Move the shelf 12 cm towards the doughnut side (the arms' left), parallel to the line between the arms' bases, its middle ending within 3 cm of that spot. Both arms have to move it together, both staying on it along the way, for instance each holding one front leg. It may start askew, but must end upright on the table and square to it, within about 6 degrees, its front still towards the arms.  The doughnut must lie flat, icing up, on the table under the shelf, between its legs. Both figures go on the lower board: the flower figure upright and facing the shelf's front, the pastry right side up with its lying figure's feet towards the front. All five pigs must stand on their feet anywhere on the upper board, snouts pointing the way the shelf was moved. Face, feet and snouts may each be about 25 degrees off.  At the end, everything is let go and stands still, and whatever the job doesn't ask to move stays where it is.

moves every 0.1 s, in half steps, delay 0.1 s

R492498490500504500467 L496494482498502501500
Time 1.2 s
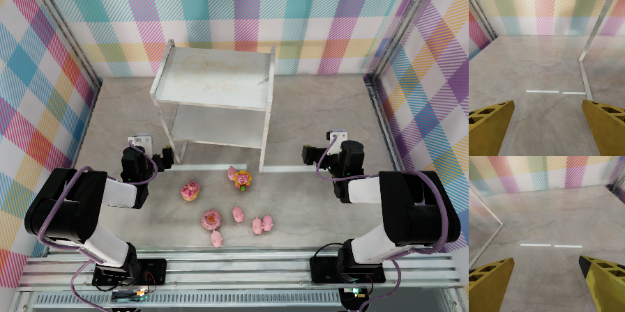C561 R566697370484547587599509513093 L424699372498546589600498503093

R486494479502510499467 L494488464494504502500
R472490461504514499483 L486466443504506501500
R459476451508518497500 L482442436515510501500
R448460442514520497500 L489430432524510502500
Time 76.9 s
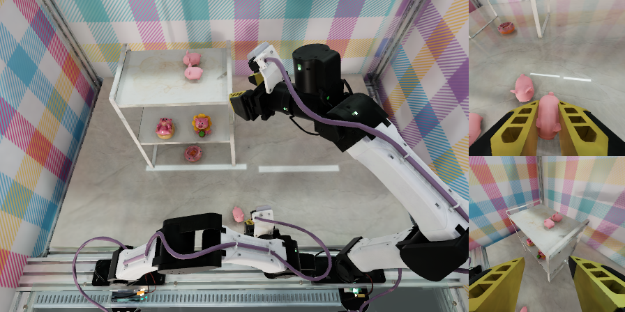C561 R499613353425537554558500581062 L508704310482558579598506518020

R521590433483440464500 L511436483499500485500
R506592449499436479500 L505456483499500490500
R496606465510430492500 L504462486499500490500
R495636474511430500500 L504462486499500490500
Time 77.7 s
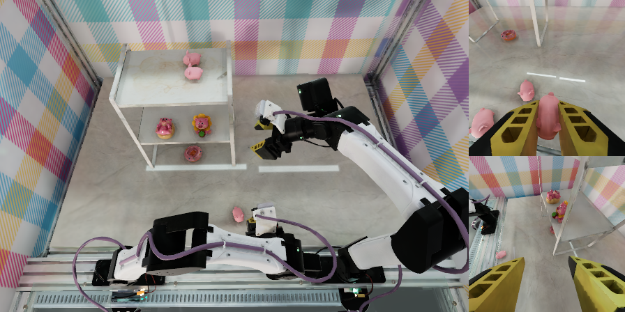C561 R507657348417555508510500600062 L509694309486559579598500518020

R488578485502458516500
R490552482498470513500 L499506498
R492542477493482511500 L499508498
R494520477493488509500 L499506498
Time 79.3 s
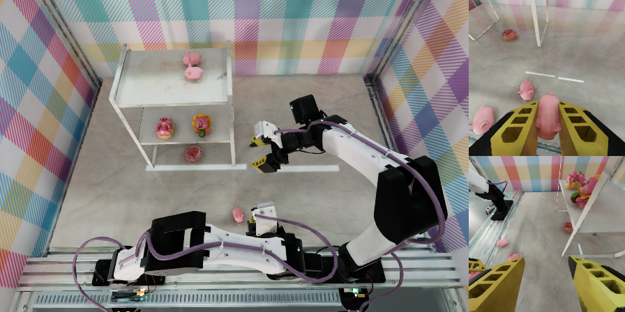C561 R507671345413549492492503600062 L510694308486560579598498519020

L500504500
L500504500
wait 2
L496492508492508503508
L491482518486514503500
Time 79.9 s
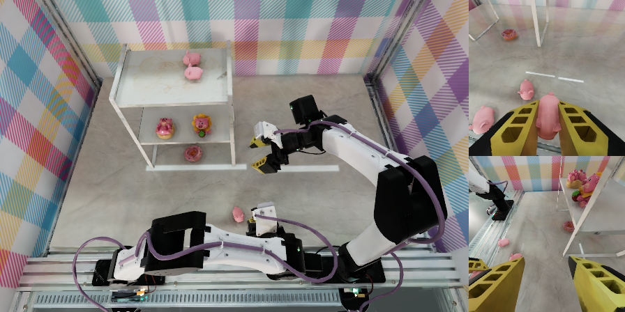C561 R507671345414550492492504600062 L510694308486560579598499519020

L471456533482520504500
L458424549478522499500
R500508489504496501500 L443390567475526496500
R501518474507492502500 L435380574475530496500
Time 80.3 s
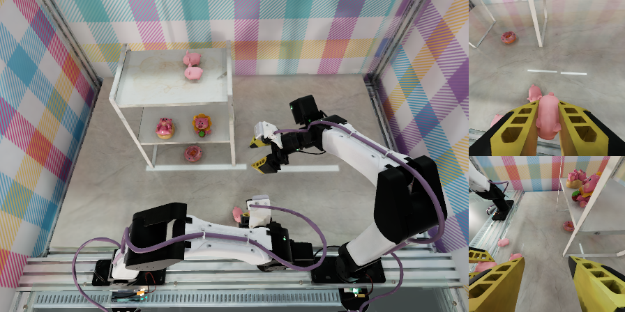C561 R507671345414550492492503600062 L504690312489566574599505511020

R501536449510486503500 L426380573477536500500
R503548429510482503500 L423384571480540503500
R483544402512472504500 L426386566482544504500
R462534386515462507500 L427386564486546503500
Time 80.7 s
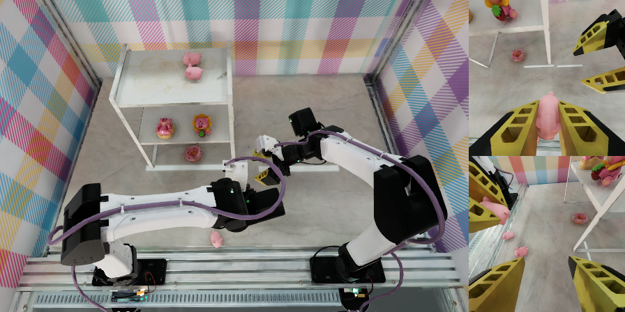C561 R508681337416552485488508599062 L490670325498575567600504499020

R438526378515448505500 L434386559492550501500
R428524379512440504500 L441378557495554498500
R433524394511434500500 L448366556502558493500
R444532405505432496500 L452360555507562489500
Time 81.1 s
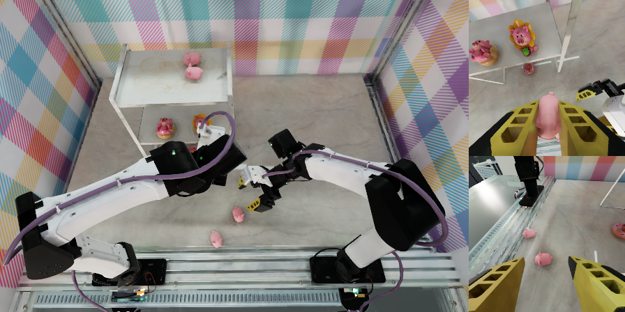C561 R497688315425553461457505590062 L476652338508579560598506480020

R456524429505432496500 L456356556516566484500
R467518437503432497500 L461352558522568479500
R477516447502434495500 L468350560537570472500
R487516450502434495500 L477348561550570468500
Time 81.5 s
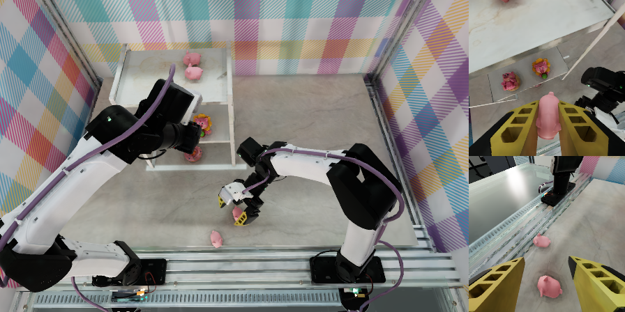C561 R489692308440555442432503573062 L465637348523578559593501462020

R490518459504442494500 L484356557561568462500
R491520469507450495500 L490352556571568456500
R496524470504468494500 L493362551571566456500
R498528469502484493500 L492376545568566459500
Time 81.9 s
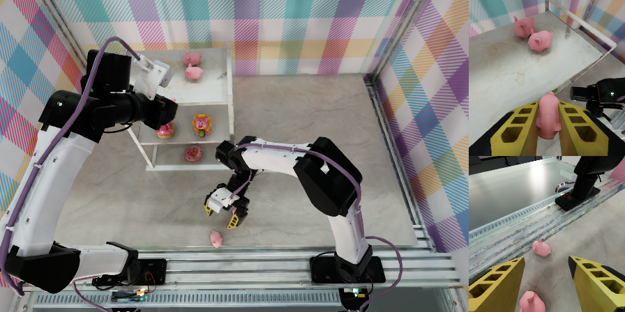C561 R482696305458557429414499551062 L454624361548562562582494443020

R507520472499492490500 L496408544558570465500
R510516481499496490500 L495438553548572468500
R512516487499498490500 L499464568539576472500
R513516489499498490500 L498468573537576472500
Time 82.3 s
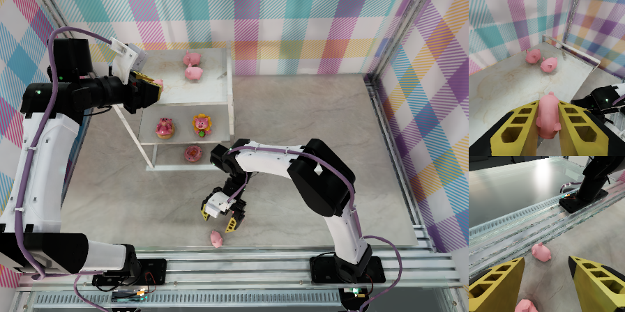C561 R481697303460557428412499548062 L449622372571547553564488424021

R513516489499498490500 L515464556536570475500
R513516489499498490500 L528470532531564479500
R511514490499498490500 L541472509526554484500
R509510490497498492500 L541478503523544488500
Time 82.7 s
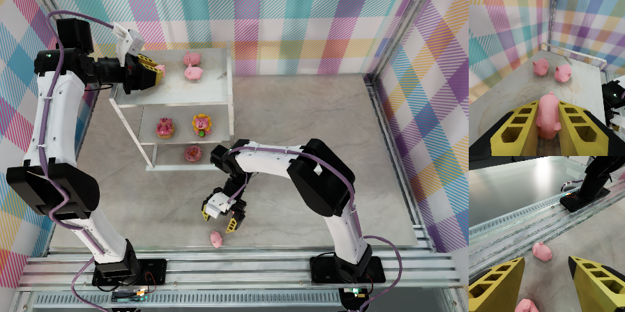C561 R482697303461558428412500548062 L450623384585539537543490411021

R506506494 L541494496516532497500
R507502495 L539500497514520504500
R505500496 L528492495514514504500
R505498496 L516488497513510502500
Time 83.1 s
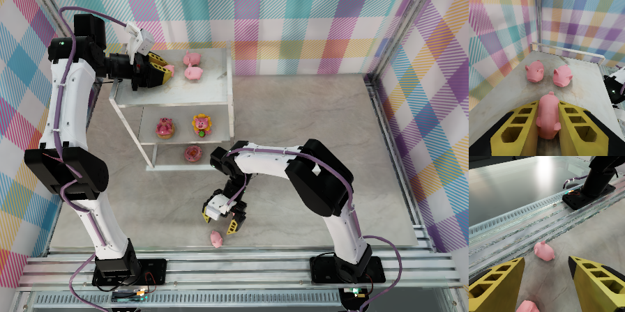C561 R482699302462558428412501547062 L455626386588540526532492406021

R503498497 L508486499513508500500
L505488502512506498500
L504486501513506495500
L504484501513506495500
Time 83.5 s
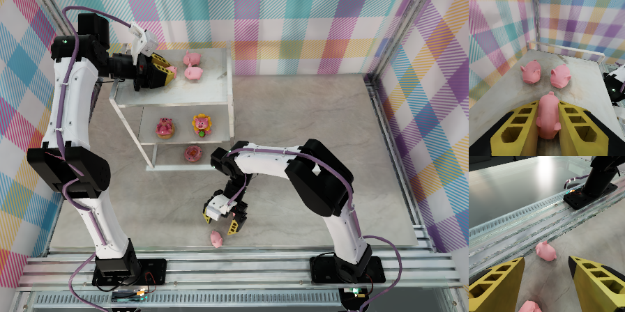C561 R483699302463558428412503547062 L456626385588541525531492405021

L505484502513506495500
L504484501513506495500
L504484501511504496500
L505484502511504496500
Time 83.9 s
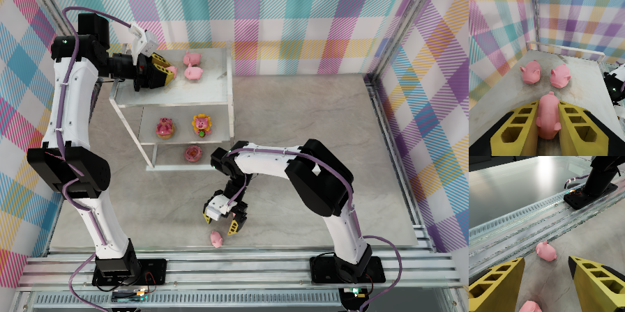C561 R483699302463558428412503547062 L456626385588541525530494405021

L504486501509504495500
L504488499507502495500
L503490497
L501492497
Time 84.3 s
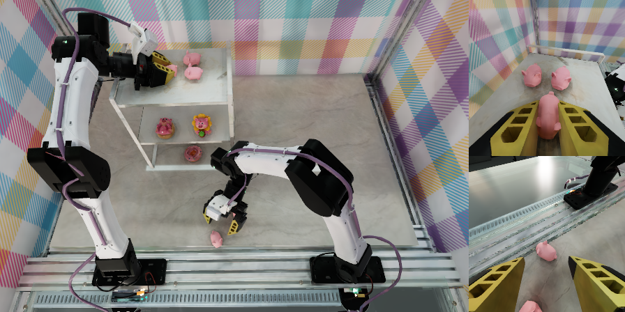C561 R483699302463558428412503547062 L457626386589539525528496404021

L500488494
L500488494
L500490494
L500490494
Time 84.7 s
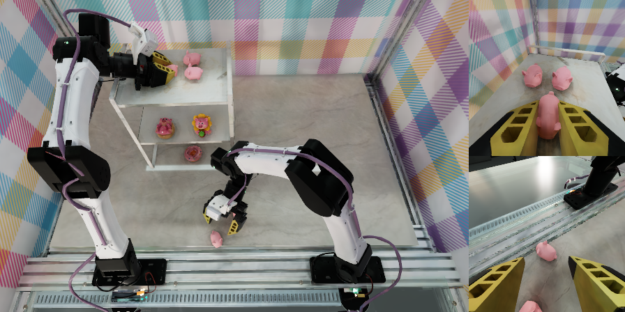C561 R483699302463558428412503547062 L457626386589538525528497404021

L500492494
L501496496
hold
hold
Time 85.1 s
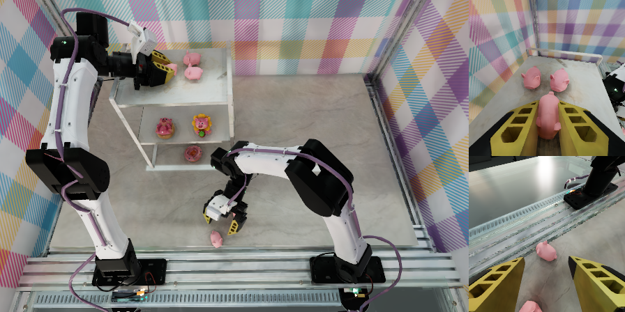C561 R483699302463558428412503547062 L457624386589538526528498404021

hold
hold
hold
R480520490504502505500 L498502501498500501538
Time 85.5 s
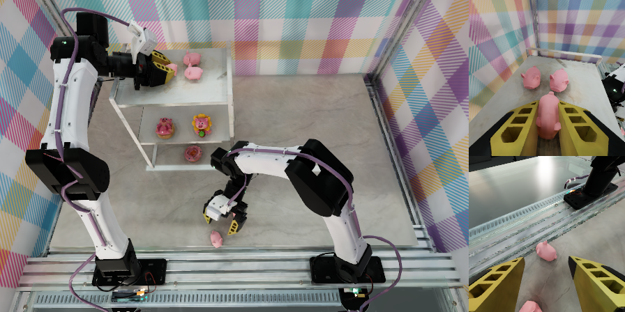C561 R483699302463558428412503547062 L457624385589538525528498404021

R460542482505504509500 L499502503500500500538
R458552472505504509500 L498502501500500500521
R459552474505504509500
R471544483501504504500
